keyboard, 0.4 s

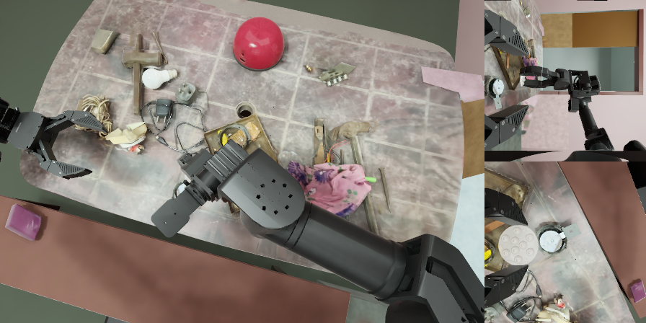R -111 655 133, -25 96 14, -68 -27 68, 69. L -309 561 174, 97 0 -26, -26 0 -97, 86. Camera 761, -1 97 26, 100 1 0

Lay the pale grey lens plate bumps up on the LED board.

R> a1 f9 w1 k4 e2 l6 x12 L> a18 r2 w4
